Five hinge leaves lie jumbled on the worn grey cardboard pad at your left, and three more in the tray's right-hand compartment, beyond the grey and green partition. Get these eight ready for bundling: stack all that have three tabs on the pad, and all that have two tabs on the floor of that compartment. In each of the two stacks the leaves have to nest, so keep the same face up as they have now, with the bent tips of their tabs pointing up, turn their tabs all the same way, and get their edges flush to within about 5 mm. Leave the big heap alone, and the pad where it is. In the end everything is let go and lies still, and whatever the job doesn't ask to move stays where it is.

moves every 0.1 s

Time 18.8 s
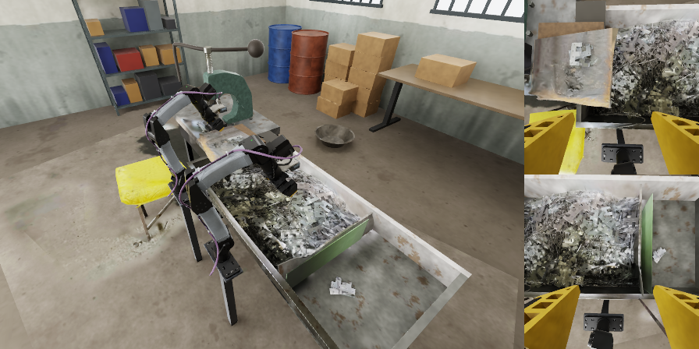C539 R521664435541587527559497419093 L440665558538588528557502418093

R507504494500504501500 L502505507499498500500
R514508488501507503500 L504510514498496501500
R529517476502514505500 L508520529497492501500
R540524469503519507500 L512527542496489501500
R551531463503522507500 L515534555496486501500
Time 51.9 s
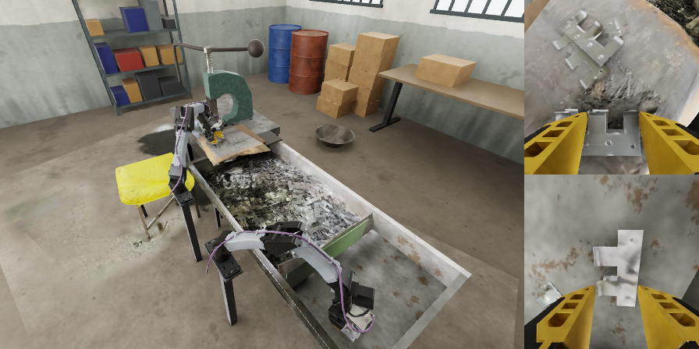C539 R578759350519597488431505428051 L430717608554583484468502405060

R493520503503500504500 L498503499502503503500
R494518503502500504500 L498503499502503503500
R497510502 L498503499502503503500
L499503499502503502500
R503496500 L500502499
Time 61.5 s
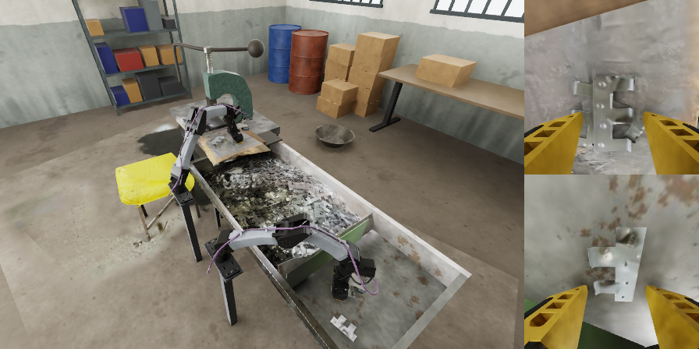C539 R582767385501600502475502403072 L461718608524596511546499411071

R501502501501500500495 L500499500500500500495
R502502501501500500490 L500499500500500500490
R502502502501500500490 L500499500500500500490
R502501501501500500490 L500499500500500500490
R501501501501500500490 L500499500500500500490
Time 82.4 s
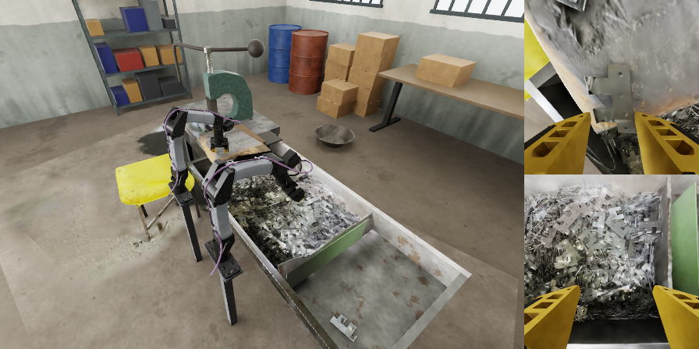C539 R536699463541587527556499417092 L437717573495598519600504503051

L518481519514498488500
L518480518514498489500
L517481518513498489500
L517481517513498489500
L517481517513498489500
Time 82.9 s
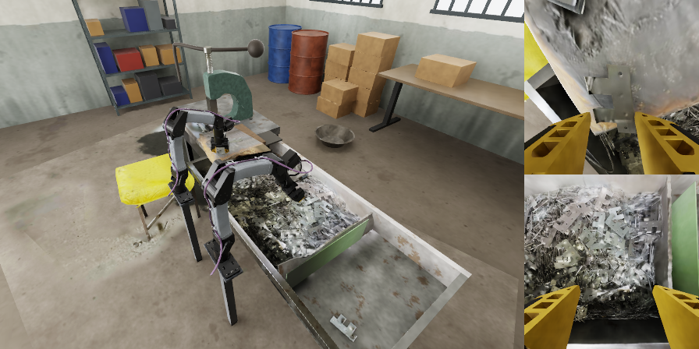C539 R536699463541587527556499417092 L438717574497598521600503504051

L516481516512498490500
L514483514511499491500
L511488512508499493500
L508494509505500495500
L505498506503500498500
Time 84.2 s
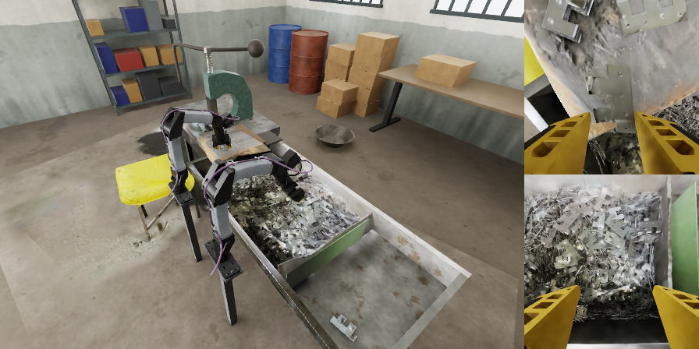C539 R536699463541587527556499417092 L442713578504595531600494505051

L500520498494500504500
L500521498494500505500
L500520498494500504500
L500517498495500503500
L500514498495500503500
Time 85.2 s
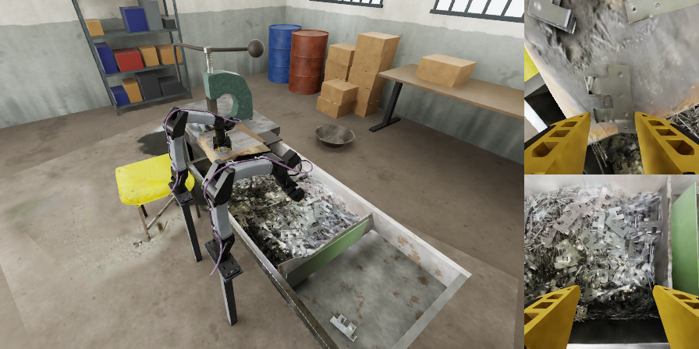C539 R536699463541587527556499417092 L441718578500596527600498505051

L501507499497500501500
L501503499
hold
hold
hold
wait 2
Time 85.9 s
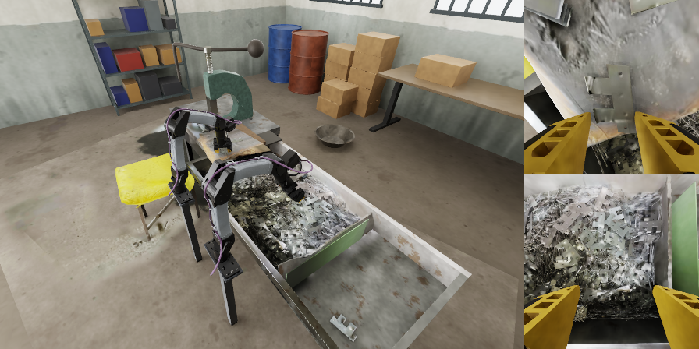C539 R536699463541587527556499417092 L442719578500597526600499505051

hold
hold
hold
hold
L500499501500500500514
L500499501500500500512
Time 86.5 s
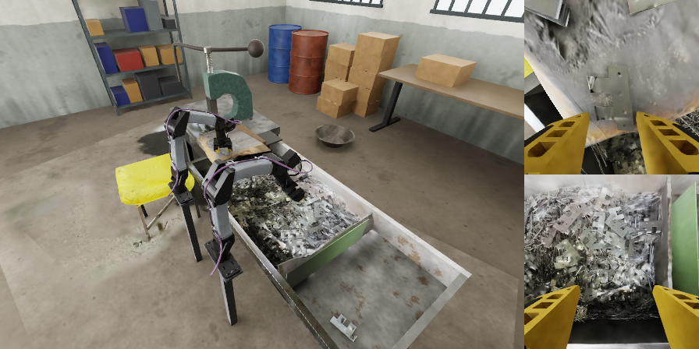C539 R536699463541587527556499417092 L442719578500597526600498505059

L500499501500500500507
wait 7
L500485500504500497500
L500470500508500494500
L504466512509498493500
L506463525509495493500
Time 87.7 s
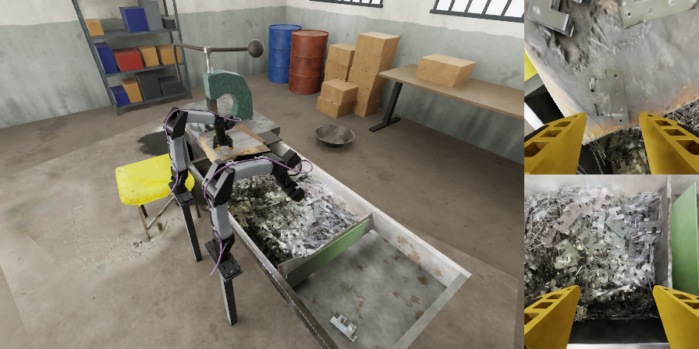C539 R536699463541587527556499417092 L443714579504596529600495505063

L512470547507491495495
L514481562504487498495
L513495568500485502490
L509502563499485504490
L504500552499487504490
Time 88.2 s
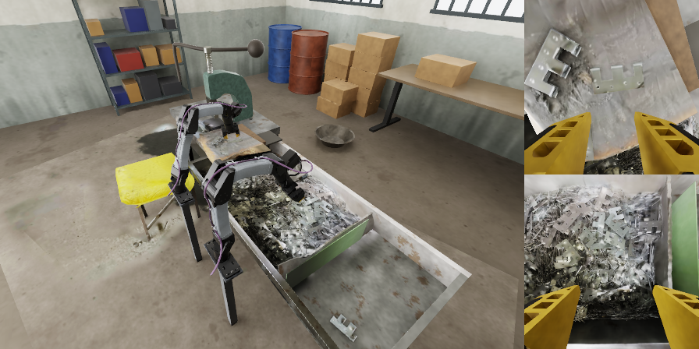C539 R536699463541587527556499417092 L454707605505594535598488518049

L500499544500488505490
L496501533499490505490
L494504525499492506490
L491509516498494506494
L489512512499494506500
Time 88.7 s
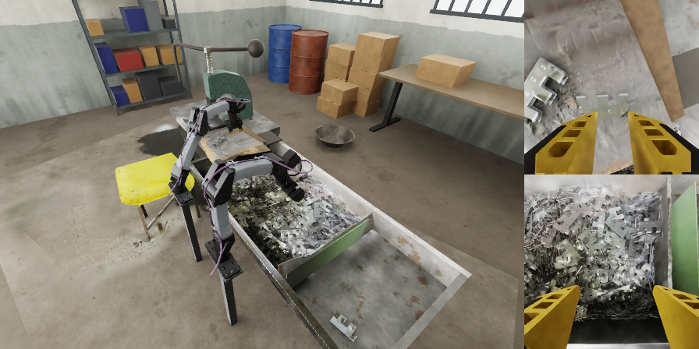C539 R536699463541587527556499417092 L457707618502594535596488526034

L488512508500495505500
L489510506501496504500
L490509505501497504500
L490512504500497504500
L489512504500497504500
L490512504500497504500
L490512504500497504500
L490512504501497504500
L490512504501497504500
L490511505501497504500
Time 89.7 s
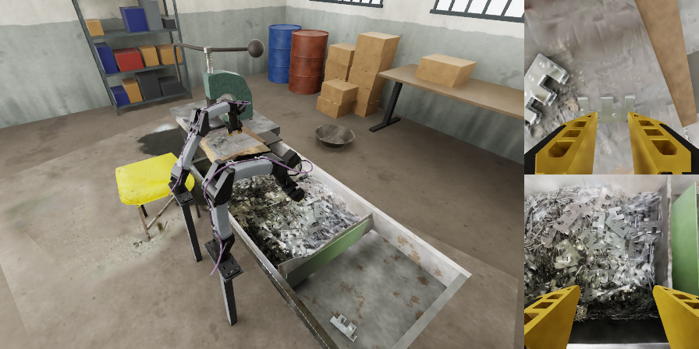C539 R536699463541587527556499417092 L455711618498595532596492528034

L493504507502498503500
L496501507503498501500
L499501504
L501502502
hold
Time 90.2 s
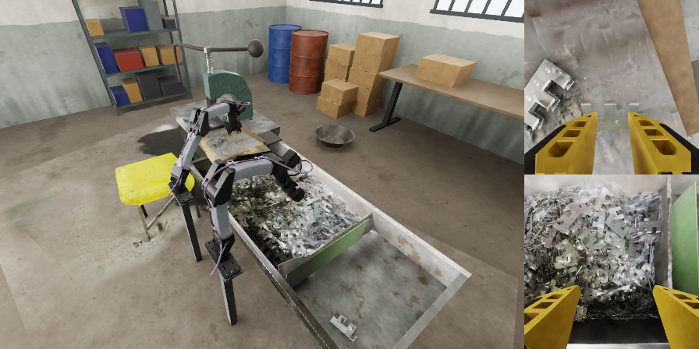C539 R536699463541587527556499417092 L454712620496594535595493530034

hold
hold
L501501498
L500501498
L500501498
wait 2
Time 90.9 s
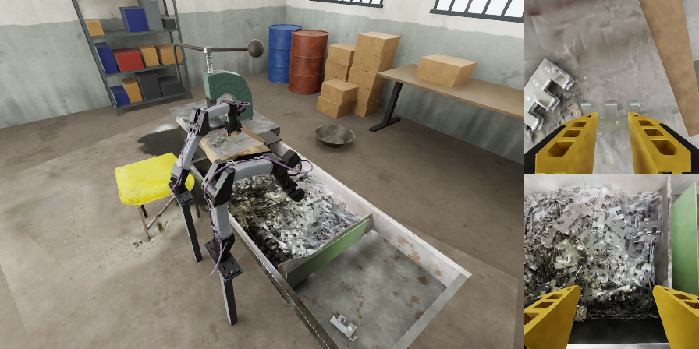C539 R536699463541587527556499417092 L454712619496594534595493530034

hold
L501498499
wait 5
L501504500499501501500
L501509500498501501500
L500516500497501502500
L500522499496500503500
L500525499495500503500
L500525499496500503500
L500520500497500503500
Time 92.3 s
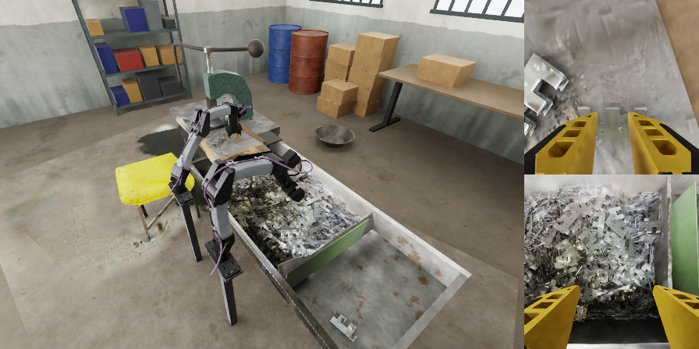C539 R536699463541587527556499417092 L453717619493595531595497530034

L500515500498501502500
L501511501
L500510501
L500509501
L500509501
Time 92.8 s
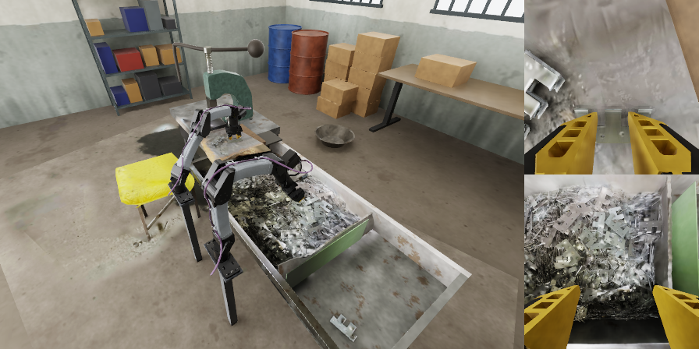C539 R536699463541587527556499417092 L453719619493595530595497530034

L500507501
L500507501
L500507500
L500507500
L500505500
L499504500
L500503500
L500504500
L500503500
L499503500
L499503500
L500503500
L500503500
L500503500499500501495
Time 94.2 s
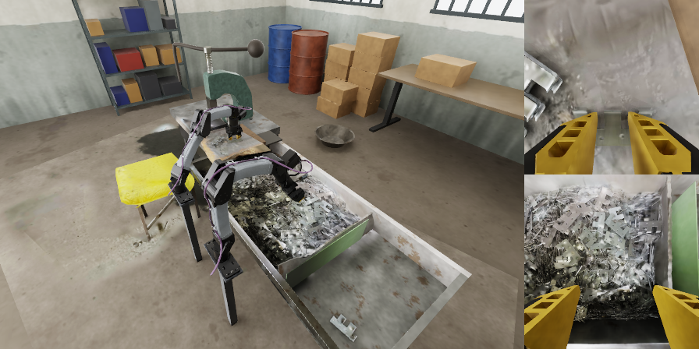C539 R536699463541587527556499417092 L453720619492595530595498530033

L499503500499500501495
L500503500499500500490
L501503499498500500490
L502503498498500499490
L502502498498500499490
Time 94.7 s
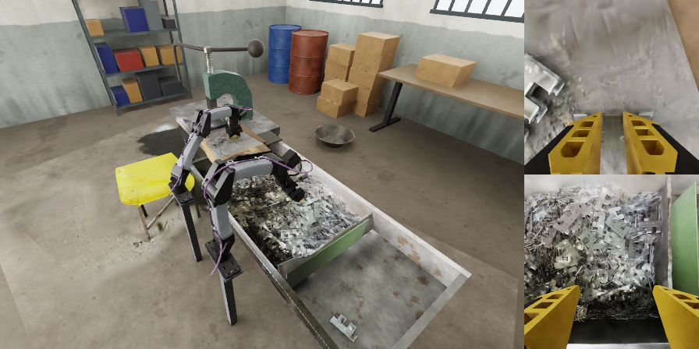C539 R536699463541587527556499417092 L453720620491595531595499530021

L502503497498500499495
L502503497498500499495
L502503497498500499495
L502503497498500499505
L501503497
L501503497
L501503497
L502503497
L502503497
L501503497
L502484498501500497500
L502465498505500494500
L500451497505505495500
L498437497505511495500
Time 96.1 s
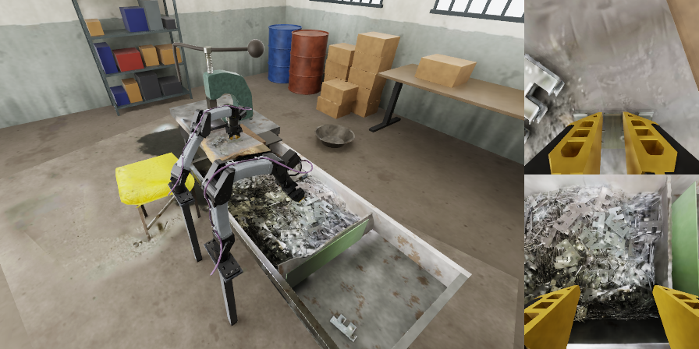C539 R536699463541587527556499417092 L453720620491595531596500528021

L493436495502526497500
L489438493499539498500
L482447491496549499500
L479451490496554499500
L482455488497558498500
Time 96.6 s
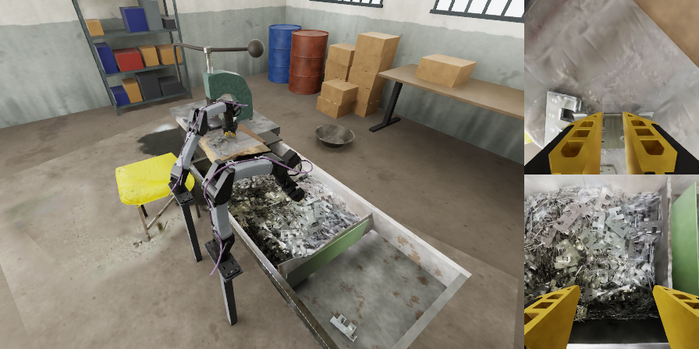C539 R536699463541587527556499417092 L449715621500597526599503489021

L486456485498560497500
L488459482499562495500
L488461481500562493500
L488462482502562491500
L488464482503562490500
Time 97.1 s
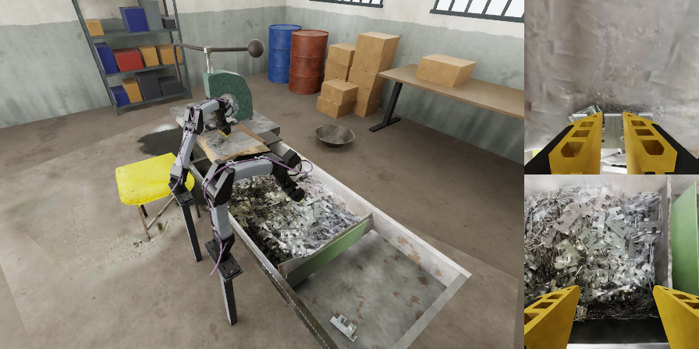C539 R536699463541587527556499417092 L440715620514598512563500423021

L489468481504562488500
L490471481504562486500
L492472482505557485500
L493473483506553484500
L497475485506545484500
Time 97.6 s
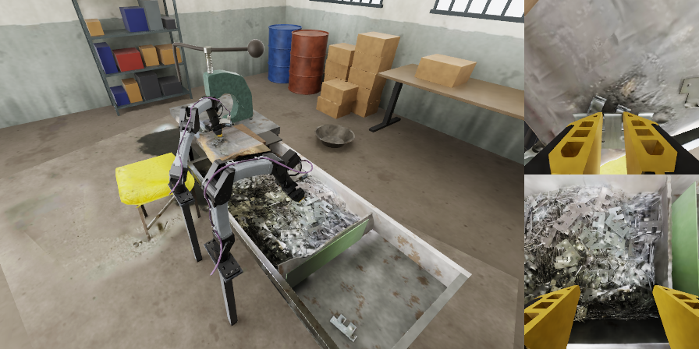C539 R536699463541587527556499417092 L432713617526596501501500400021

L499478485505539484500
L502480486503531486500
L503480486502525487500
L504480488502517488500
L505479487501511489500
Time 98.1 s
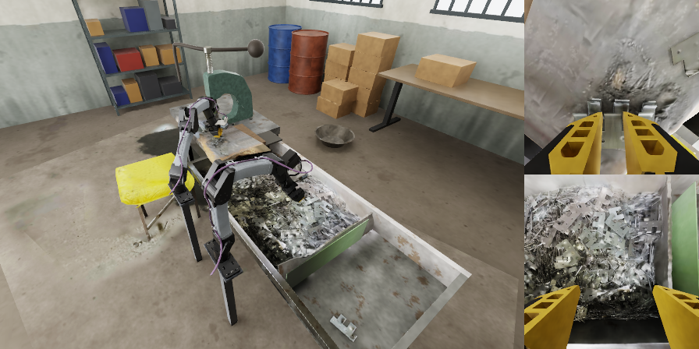C539 R536699463541587527556499417092 L430714616533594495468506405021

L505482488499506491500
L505485488498503492500
L505484489498501493500
L505484489498500493500
L505481491499500493500
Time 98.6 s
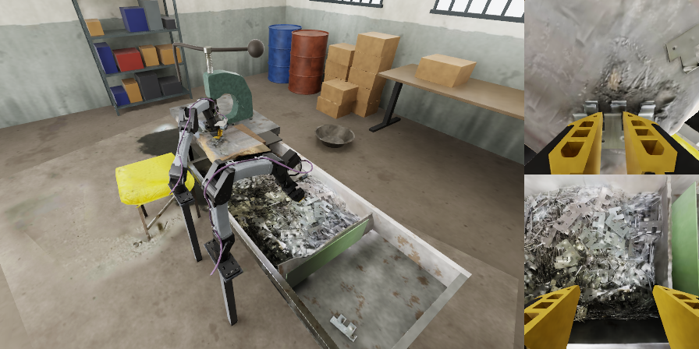C539 R536699463541587527556499417092 L430716615533594493464505407021

L506480492499500492500
L506478493500500492500
L506478493499499492500
L505479493500499493500
L503481494500499495500
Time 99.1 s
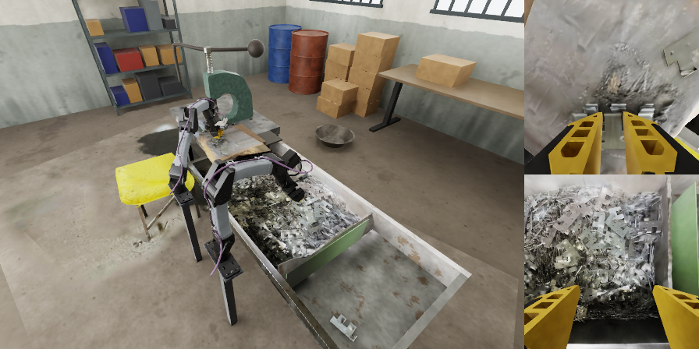C539 R536699463541587527556499417092 L431715615537592492465506407021

L502482494500500497500
L501484494
L500487496
L500491500
L500494502
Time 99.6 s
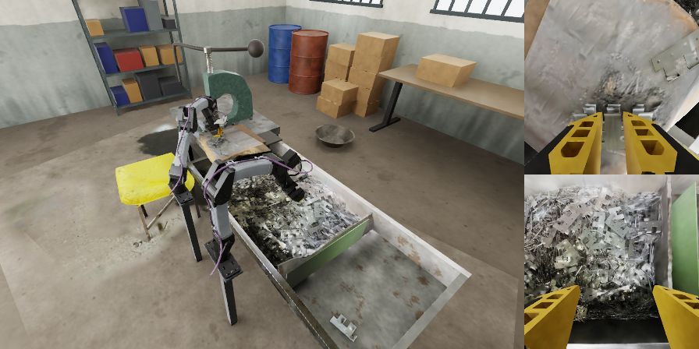C539 R536699463541587527556499417092 L432711613539591491465506407021

L500498503
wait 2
L499502501
L499502501
L499502501
L499502501
L500502501
L499502501
L499502501
L499502501
hold
L499507501499499501500
L499512500498499502500
L498516500497499502500
L498520500496499503500
L498522500495500503500
L497524500495500503500
L498524500495499503500
L498525500494499503500
L498525500494500503500
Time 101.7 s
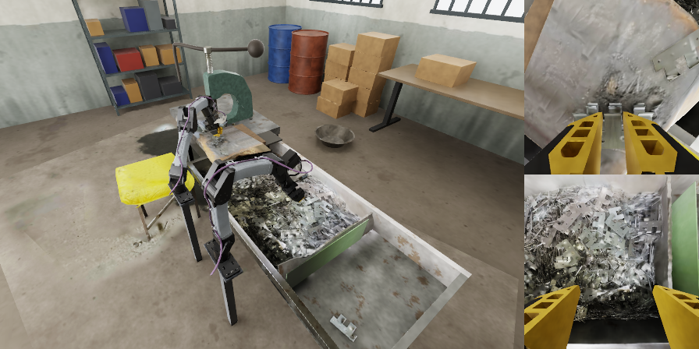C539 R536699463541587527556499417092 L432711613539592492465507407021

L498525500494500503500
L498523500495499502500
L498520500496500502500
L498519500496499502500
L498519500496500502500
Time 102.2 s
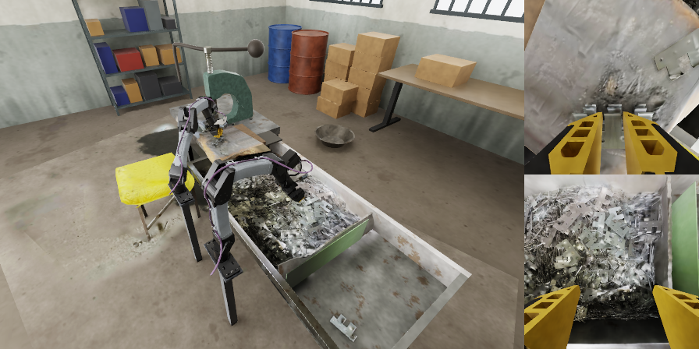C539 R536699463541587527556499417092 L431713613538592489465504407021

L498516500497500502500
L499510499
L499503500
hold
L500498501
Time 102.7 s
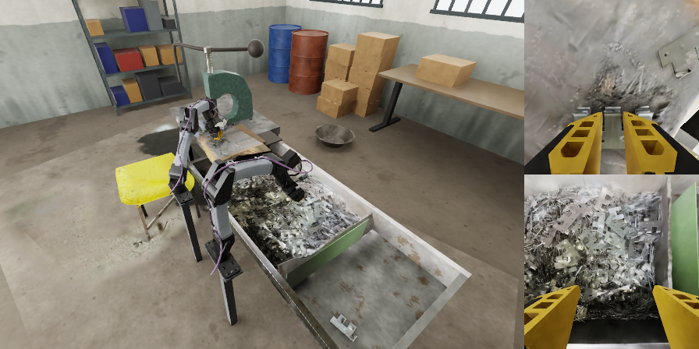C539 R536699463541587527556499417092 L431717613537592487465501406021

L500498501
L500498500
L500498500
L500498499
L500498499
L500498499
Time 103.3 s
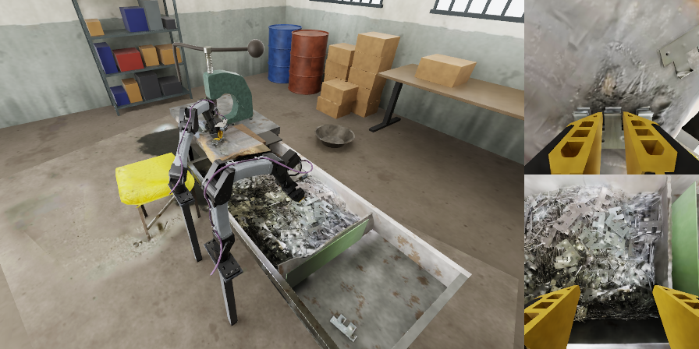C539 R536699463541587527556499417092 L431718613537592487465501406021

L501496500
L501496500
L501496501
L501496501
L501496500
L500496501
L501496500
L500496500
L500497500500500500514
L501497500500500500511
L500496501500500500507
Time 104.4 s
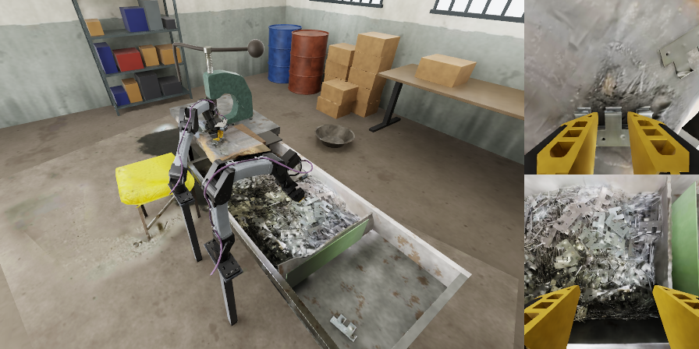C539 R536699463541587527556499417092 L431717613537592487465501406033

L500497500
hold
L499502496
L499503496
L500503497
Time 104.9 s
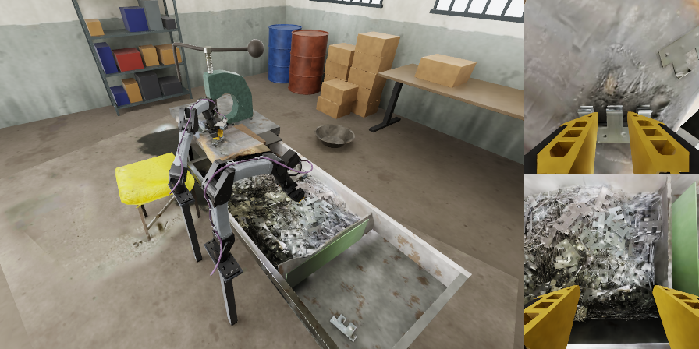C539 R536699463541587527556499417092 L431716613537592488465502406033

L500503498
L500503499
L500503499
L500503500
L500503500
L500503500
L500502500
L500502500
L500502500
L500502500
L500502500
L500502500
L500502500
L500502500
L500502500
L500502500
L500502500
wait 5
R493501508500496500500 L500484500504500498500
R487501516500493500500 L500468500508500496500
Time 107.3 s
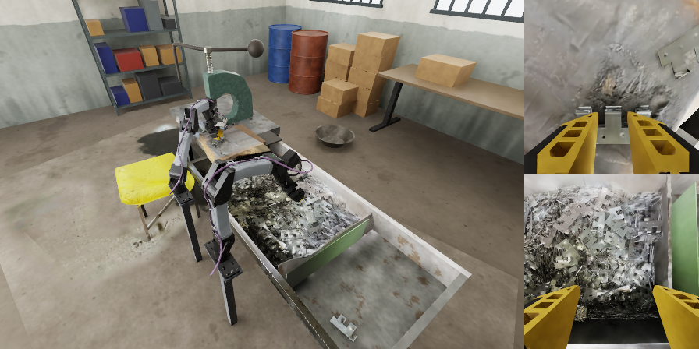C539 R535699464540587527557499418092 L431716613537592487465501406033

R474501531500487500500 L499452500510497497500
R464502543500482499500 L497436500511494497500
R454503555501478498495 L491432503509481502500
R450504561502475498495 L485437504506469507500
R448504566504475497490 L479450503502459510500
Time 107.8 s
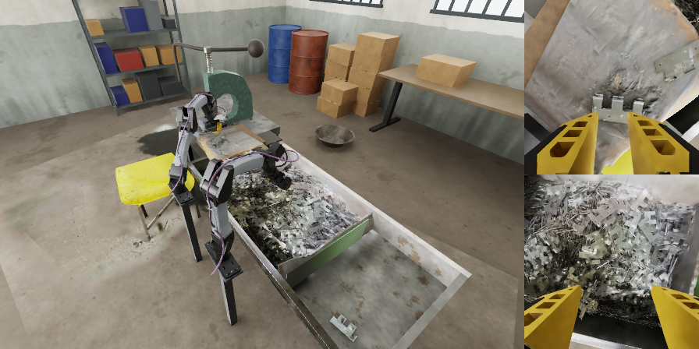C539 R518699482533587537576499435086 L430704615535594498480505402033

R449506568505475497490 L476460504500454512500
R450504571507476496490 L475465506502451511540
R451500574509477495493 L475464507504449510540
R451494577512478495500 L477465507507451508540
R451490580514479494500 L479466508508454507522
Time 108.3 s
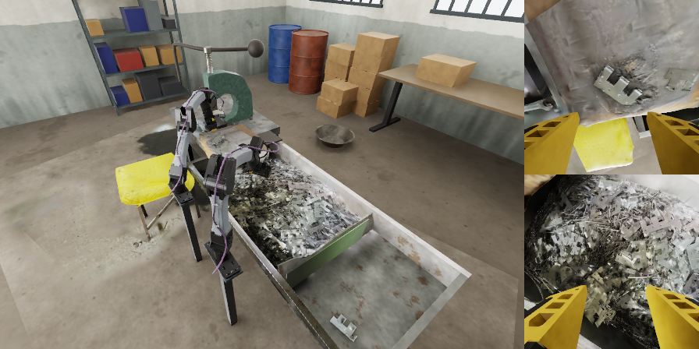C539 R496703507521585548593498463073 L422698617518598508534501406086

R450490580515480495500 L483470509510461505512
R449491580515481495500 L486473510511466504500
R449492579516482495500 L489474510511473503500
R448492579516483496500 L492475509512478502500
R447491579517485496500 L495478510511484501500
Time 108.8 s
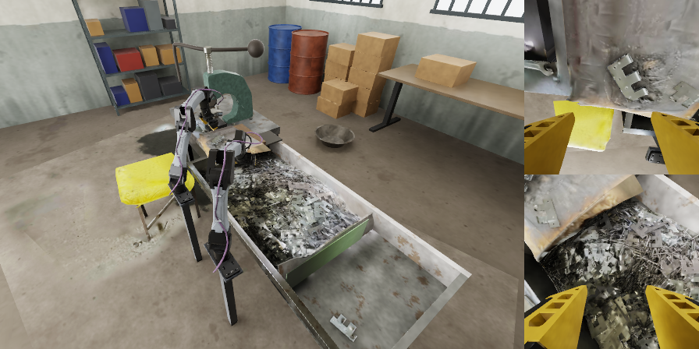C539 R474705535511577563599497486073 L416697618507599512565504424092

R446491580518486497500 L497481510511488501500
R445491578518487497500 L499481509510492500500
R445492577518487497500 L500483509510494500500
R450493572517489497500 L501483509510496500500
R454494565516491498500 L502483509510497500500
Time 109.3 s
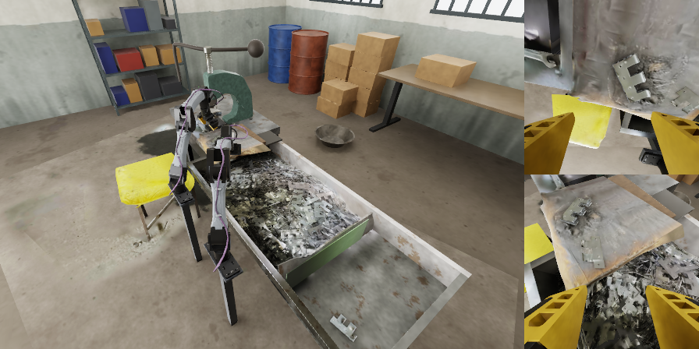C539 R453705563500566575600496503073 L415698618504599512571506429092

R463497553513493498500 L502483508510498500500
R469499544511494498500 L502482508510498500500
R478503532508496498500 L503483508509499500500
R484507523505497499500 L503482508510499499500
R490511513503498499500 L503482506509500499500
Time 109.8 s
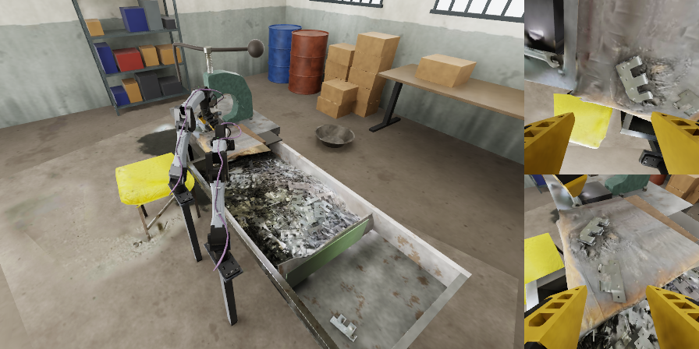C539 R443707576496559581600495508073 L415697619504599515572508431092

R494512509501499499500 L503484505508500499500
R495511506 L502488503505500499500
R495511506 L501496502
R495509506 L500503501
R495507506 L500503501
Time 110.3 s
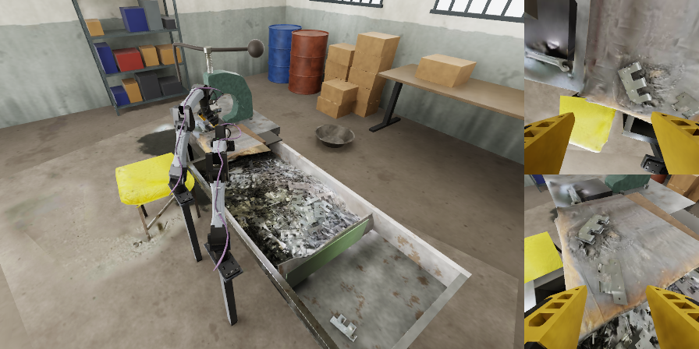C539 R443708576496559580600495508073 L416692620505598522572512431092

R495507506 L500503501
R495507506 L500503500
R495507506 L500503500
R495505506 L500503500
R496499505 L500503500
R498492504503500499500 L500503500
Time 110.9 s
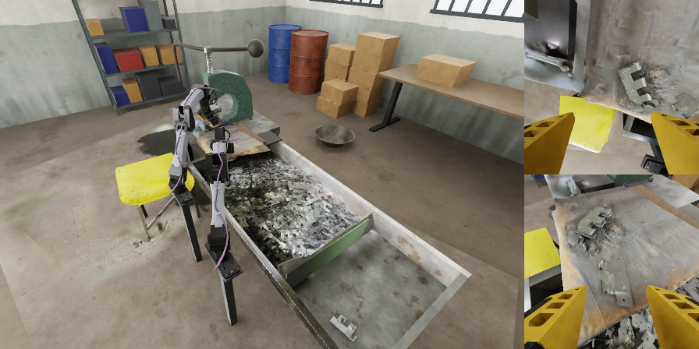C539 R441713577495561579599495510073 L416692620505598522572512431092

R500489504503500499500 L500503500
R502492503 L500503500
R502498501 L500503500
R503504499 L500503500
R502505498 L500503500
